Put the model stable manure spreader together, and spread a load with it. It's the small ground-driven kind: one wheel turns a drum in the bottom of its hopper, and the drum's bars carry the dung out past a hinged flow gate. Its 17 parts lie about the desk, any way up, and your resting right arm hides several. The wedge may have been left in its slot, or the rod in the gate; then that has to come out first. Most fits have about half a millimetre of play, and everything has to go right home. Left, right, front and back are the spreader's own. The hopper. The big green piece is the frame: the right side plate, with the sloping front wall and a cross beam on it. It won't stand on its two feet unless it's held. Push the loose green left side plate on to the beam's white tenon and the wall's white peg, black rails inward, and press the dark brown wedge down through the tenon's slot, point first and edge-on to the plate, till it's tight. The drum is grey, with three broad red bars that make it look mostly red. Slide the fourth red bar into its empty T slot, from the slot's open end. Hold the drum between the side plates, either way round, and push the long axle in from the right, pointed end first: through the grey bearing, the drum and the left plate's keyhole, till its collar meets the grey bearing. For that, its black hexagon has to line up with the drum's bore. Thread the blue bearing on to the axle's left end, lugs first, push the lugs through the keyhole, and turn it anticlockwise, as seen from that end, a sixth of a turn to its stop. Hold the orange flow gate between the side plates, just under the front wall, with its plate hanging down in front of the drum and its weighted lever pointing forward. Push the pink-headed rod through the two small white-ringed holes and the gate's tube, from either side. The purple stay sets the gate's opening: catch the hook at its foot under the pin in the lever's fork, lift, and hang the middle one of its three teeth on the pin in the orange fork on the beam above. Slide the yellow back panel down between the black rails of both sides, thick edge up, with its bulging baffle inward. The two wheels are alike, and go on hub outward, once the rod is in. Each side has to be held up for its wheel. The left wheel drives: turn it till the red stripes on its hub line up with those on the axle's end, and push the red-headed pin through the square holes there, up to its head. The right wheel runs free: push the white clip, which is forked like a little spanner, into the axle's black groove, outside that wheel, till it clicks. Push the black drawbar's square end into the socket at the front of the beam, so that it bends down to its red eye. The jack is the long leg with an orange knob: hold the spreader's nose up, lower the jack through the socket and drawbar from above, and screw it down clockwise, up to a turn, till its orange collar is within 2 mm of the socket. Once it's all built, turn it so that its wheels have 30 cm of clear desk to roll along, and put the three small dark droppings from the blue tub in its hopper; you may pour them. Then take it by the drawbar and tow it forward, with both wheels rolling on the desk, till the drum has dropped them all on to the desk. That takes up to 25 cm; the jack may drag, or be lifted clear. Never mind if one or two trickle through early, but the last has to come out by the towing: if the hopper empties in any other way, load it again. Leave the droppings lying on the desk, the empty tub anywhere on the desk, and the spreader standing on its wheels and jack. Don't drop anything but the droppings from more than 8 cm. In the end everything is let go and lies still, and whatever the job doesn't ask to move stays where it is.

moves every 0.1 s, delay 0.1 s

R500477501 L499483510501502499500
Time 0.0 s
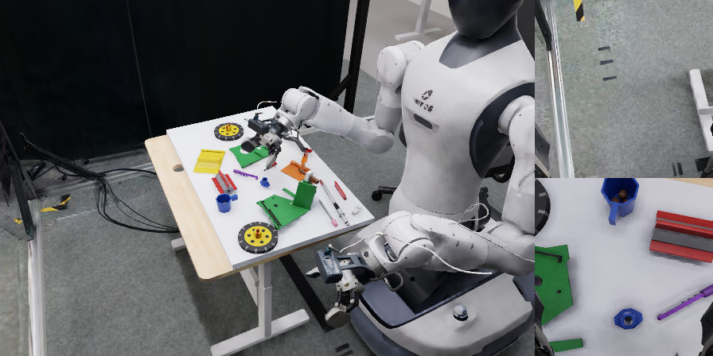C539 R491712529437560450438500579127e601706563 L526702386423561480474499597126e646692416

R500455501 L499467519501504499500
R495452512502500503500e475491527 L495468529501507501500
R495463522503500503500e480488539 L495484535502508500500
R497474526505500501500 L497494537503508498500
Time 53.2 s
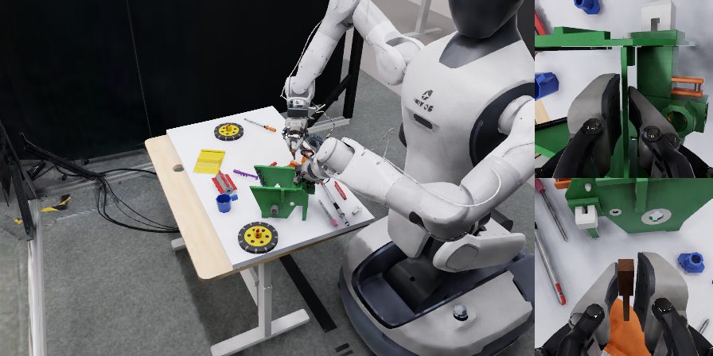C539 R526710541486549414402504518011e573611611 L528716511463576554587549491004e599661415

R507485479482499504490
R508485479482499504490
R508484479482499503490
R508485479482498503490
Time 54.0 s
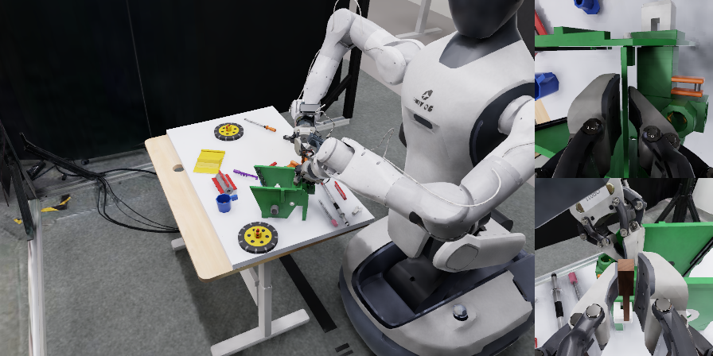C539 R533699525488502401401501512011e574631616 L528716511463576554587549491004e599661415

R501499494495500501490
R501499494495500501490
R501499495495499501490
R499499497
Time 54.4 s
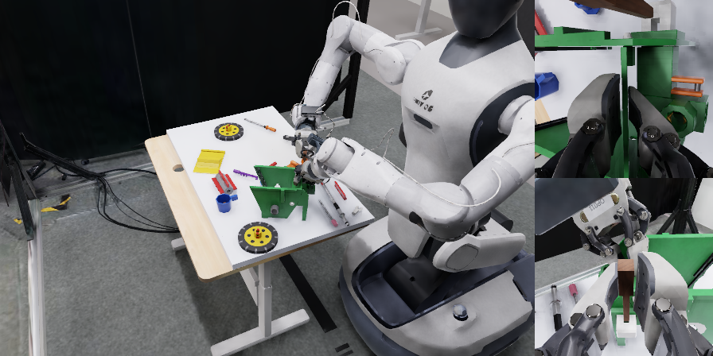C539 R534699522488495401401500512011e574637616 L528716511463576554587549491004e599661415

R498499499
R498498500
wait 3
R498501501
R498504502499498499490
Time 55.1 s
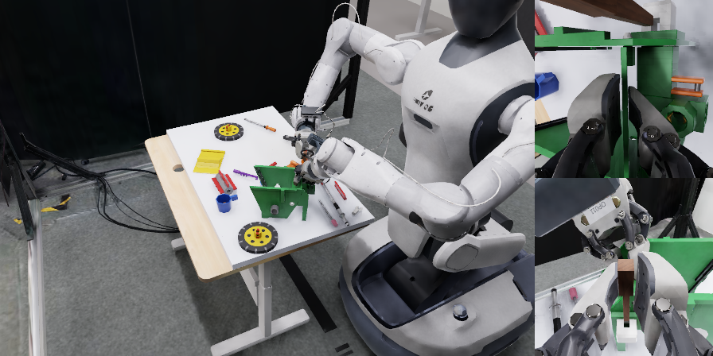C539 R533699522489493401401500511011e575639616 L528716511463576554587549491004e599661415

R499503501
hold
hold
hold
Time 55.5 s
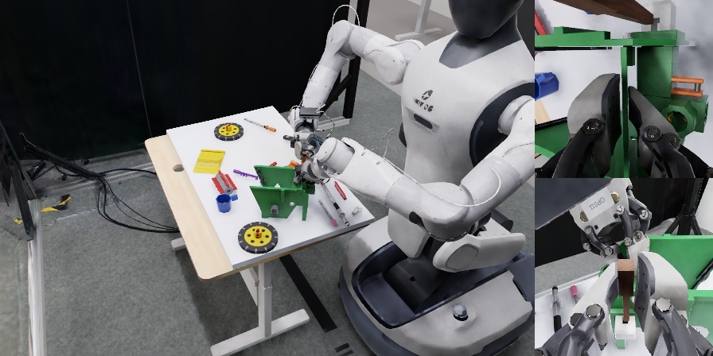C539 R533700522490492401400501510011e575641616 L528716511463576554587549491004e599661415

hold
R500501500
R500502500
R500502499
R500502499
R500504500
R500505500
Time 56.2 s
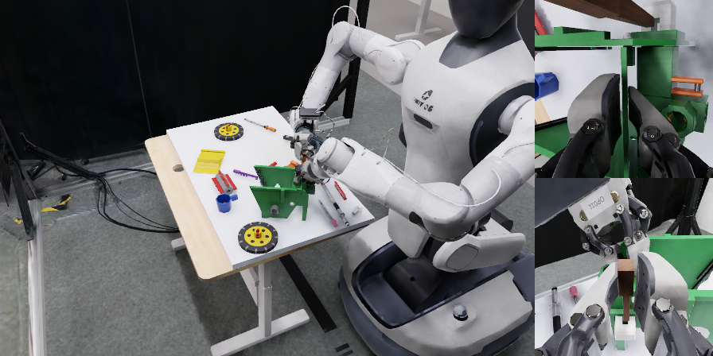C539 R533701522490492401400501510011e575642616 L528716511463576554587549491004e599661415

R500506499
R500507499
R500505500
hold
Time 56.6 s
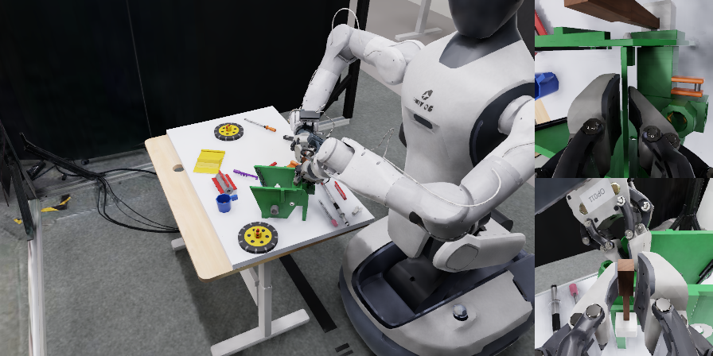C539 R533703522491492401400501509011e575644616 L528716511463576554587549491004e599661415

hold
hold
R499505500
R499510500
R499511499
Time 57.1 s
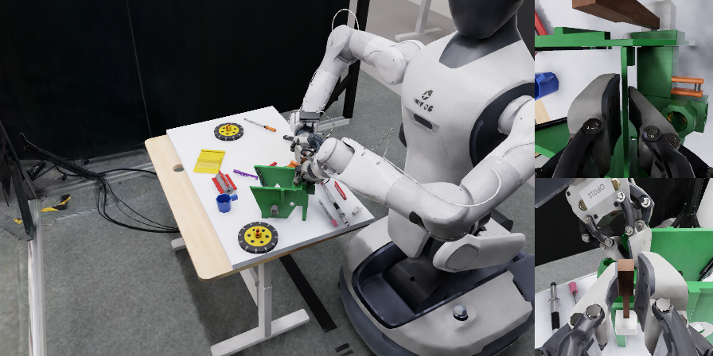C539 R533704522491492401400501509011e575646616 L528716511463576554587549491004e599661415

R499511499
R499507500
R499506500
R499506500
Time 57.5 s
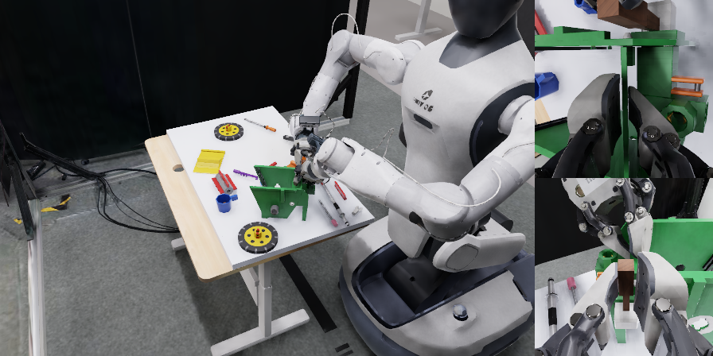C539 R533707521491492401400501509011e576650616 L528716511463576554587549491004e599661415

R499506500499500500490
R499507501
R499508501499501500490
R499509501
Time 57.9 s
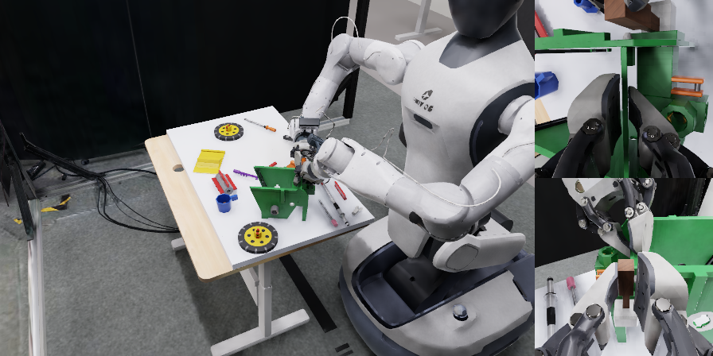C539 R533709521491489401400501509011e576653615 L528716511463576554587549491004e599661415

R500508501
R500508501
R500507501
R500507502
R500507502
R500507501
R500507501
R500507502
R500507502
R500507502
R500507502
R500507502
R500507501
R500507501502500500514
R500507502502500500509
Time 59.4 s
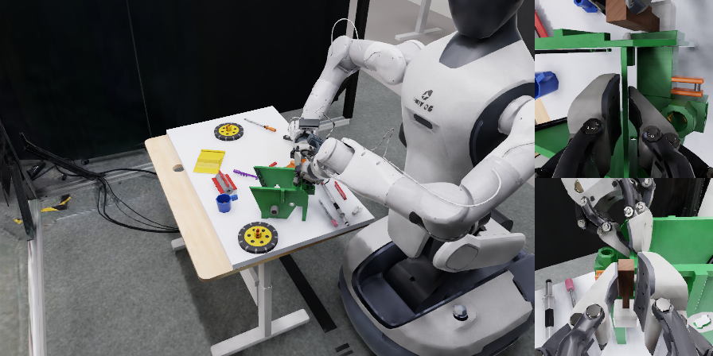C539 R533709521490488401400501509012e577654615 L528716511463576554587549491004e599661415

R500506502502500500505
L498502497
L498502497
L498502497
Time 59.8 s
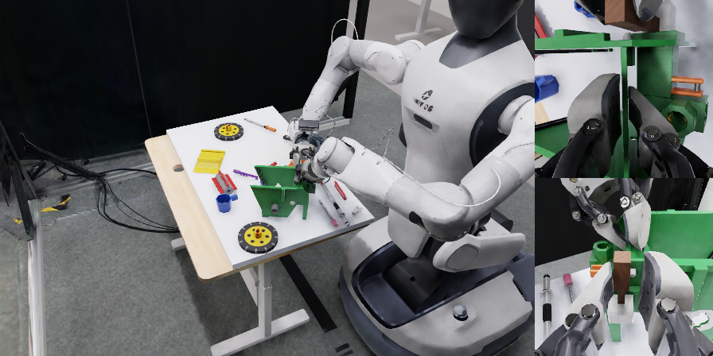C539 R533711521490490401400501510020e577654615 L529715512464575555587549491004e599661415

L498502497
L498502497
L498502497
L498502497
L499501498
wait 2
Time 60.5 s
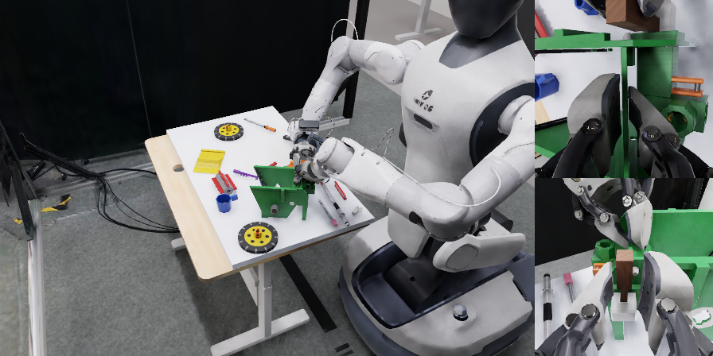C539 R533711521490490401400501510020e577654615 L528716511463576554587549491004e599661415

R500496500
R500492500
R500494500500500500481
R500497500500500500481
R499499500500500500490
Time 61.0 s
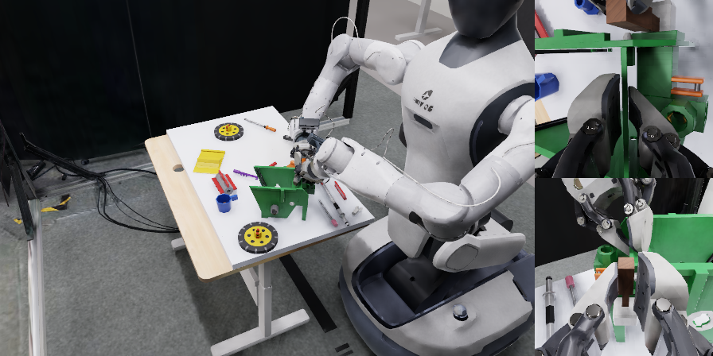C539 R533709521490490401400501509012e576653615 L528716511463576554587549491004e599661415

R499499500500500500490
R499499500500500500490
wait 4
R499499499
R499500497
R499502498
R499504499
R500505501
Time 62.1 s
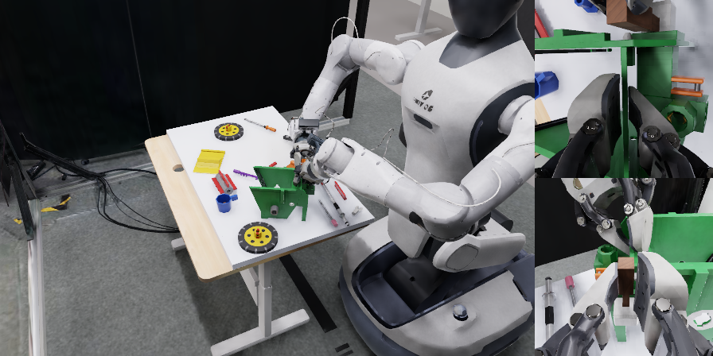C539 R533710521491490401400502509011e577653615 L528716511463576554587549491004e599661415

R500506501
R500506501 L501499502
R500506501 L501499502
R500506501
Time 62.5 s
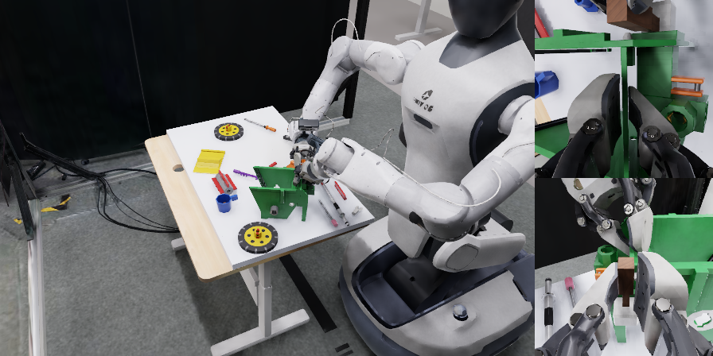C539 R533710521491489401400501509011e577654615 L528716511463576553587549491004e599661415

R500506501 L501499502
R500506501 L501499502
R500505501
R500505501
R500506501
R500505501
R500505501
R500505501
R500505501
R500505501
R500505501502501500514
R500505501502501500509
R501505501501500500505
R501502501 L498502497
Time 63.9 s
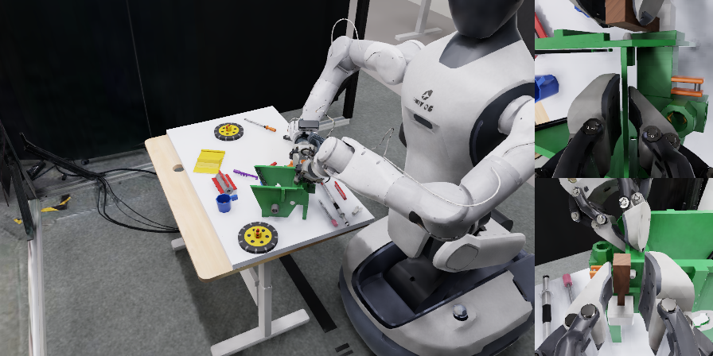C539 R533711521490490401400501510020e577654615 L529715512463576554587549491004e599661415

L498502496
L498502496
R500498499 L498502496
R500496498498500500500 L498502496
R500496498 L498502496
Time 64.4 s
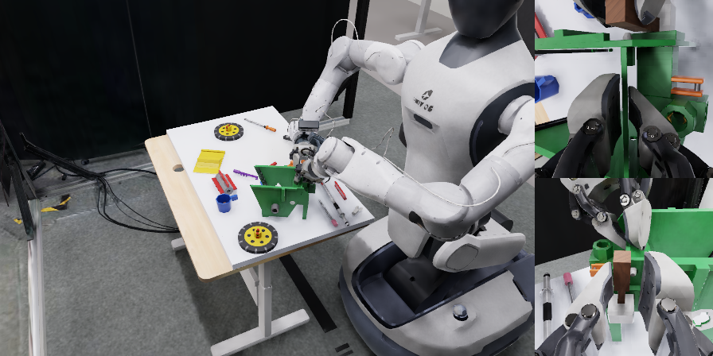C539 R533711521490490401400501510020e577655615 L529715512464575555587549491004e599661415

R500498499 L498502497
L498501498
L499501498
L499501498
L499501498
L499501498
L499501498
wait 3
R501501515
R502503530
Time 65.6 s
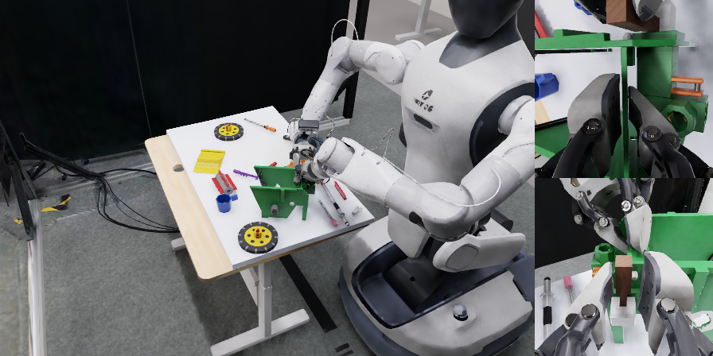C539 R533710521491488401400501509020e577654615 L528716511463576554587549491004e599661415

R503507528
R502509527504501498500 L502493497500498500498
R500508533505502498500 L504487494500496500498
R499507525504501498500 L504487498
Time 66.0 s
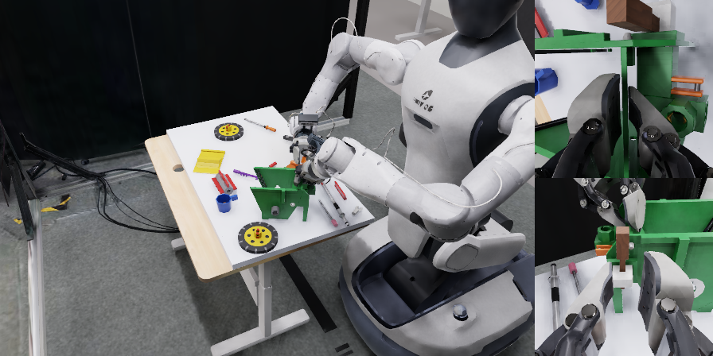C539 R533711533490489401401502510020e577650616 L528715510462576552587548493004e600661414

R494509511509504496500 L506482496501497501498
R489510504514507494500 L507475491501494500498
R490509502516506493505 L508468488501492501498
R492508501515505493505 L509465487501491501498
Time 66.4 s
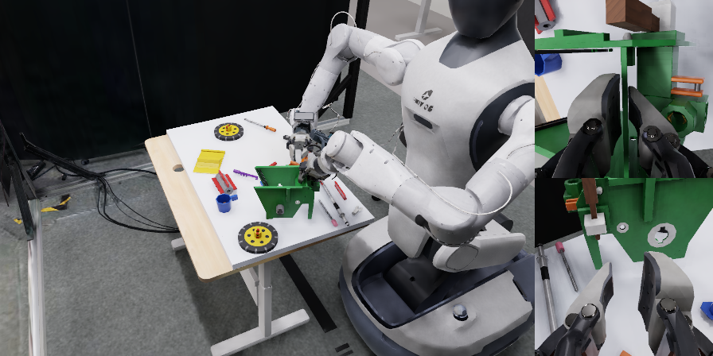C539 R529715538482505402402506518020e575642616 L531708505458577549588548499004e602660409

R495505501510504496500 L508473491501494501498
R495505501509504496500 L507473491501495501498
R493508501511505495500 L509470488501493500498
R493506500511504496500 L507467488501492501498
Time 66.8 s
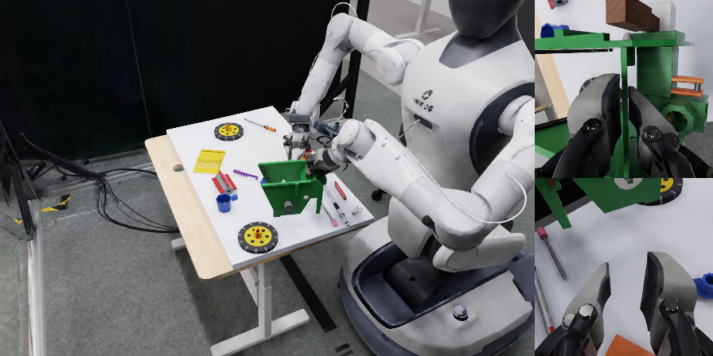C539 R526717538476522406404510527024e574633616 L534697500453577544587548509004e604659405

R490505500512505495500 L504480495501496502498e503501497
R487506500515507494500 L502492501e502504500
R486506500516507494500 L502499502
R487505499515506494500 L501498502
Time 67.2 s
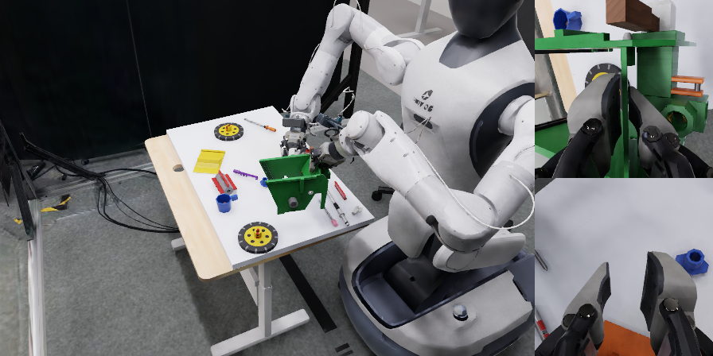C539 R521721539470543415408512538024e573625615 L535691497450576541586549515004e605658403

R486505499515507494508 L500498501
R486505499515507494508 L500498501
R487505499515507494505 L500499501
R486505499516507494500
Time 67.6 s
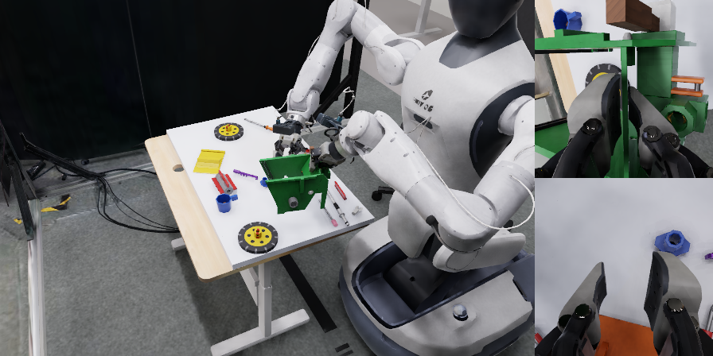C539 R515725540467564431415511551031e572621614 L535691497450576541586549514004e605658403

R486505498516506494500
R486505497515507494500
R492502497507504496500
R493501496506503497500
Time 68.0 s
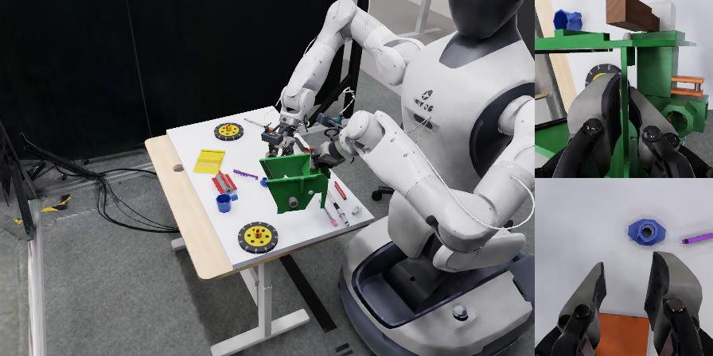C539 R510727540467580450421506561031e571624614 L535691497450576542586549514004e605658403

R492507502510505495500
R491504498508505496500e499529502
R494501498504503498500e499517501
R496501499504502499500
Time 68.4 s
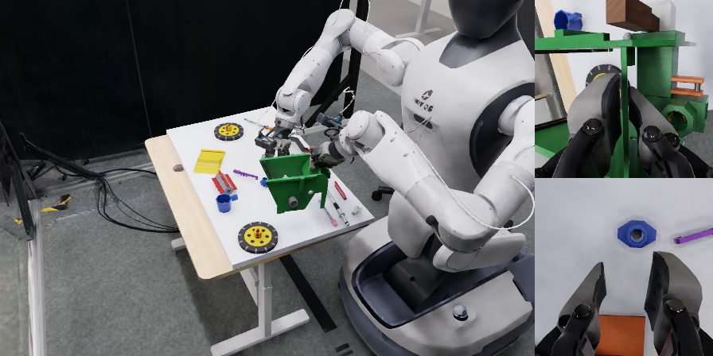C539 R507728540470587461425503566031e571632614 L535691497449576542586549514004e605658403

R496504502506503498500
R494503500505504497500e477478484
R495505501508502497500
R497506502508502497500
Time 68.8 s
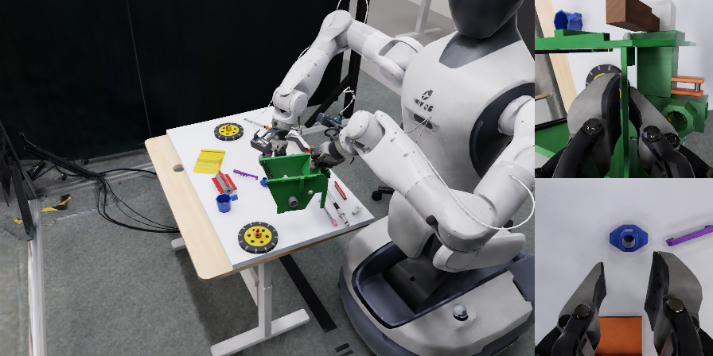C539 R504729540470590468428501570031e567632612 L535691497449576542586549514004e605658403

R499504501504501498500
R500502500
hold
hold
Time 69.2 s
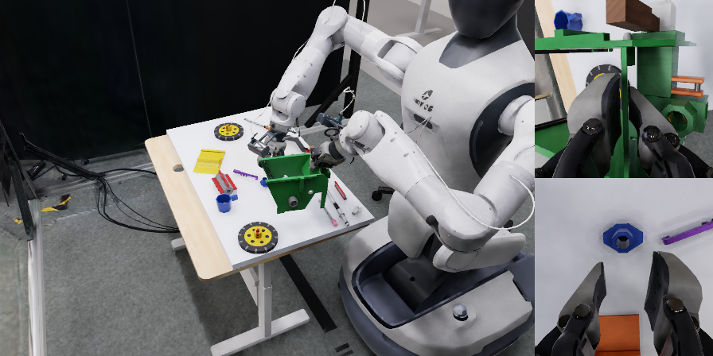C539 R504730541472592473429499571031e562627608 L535691497449576542586549514004e605658403

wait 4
R497508498
R495514496
R497516497
R498514498
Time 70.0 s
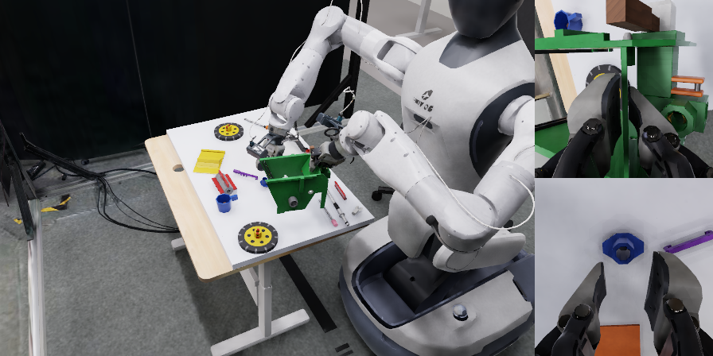C539 R502733539472592473429499571031e559626605 L535691497449576542586549514004e605658403

R499509499
R499507499
R499506498
R499506498
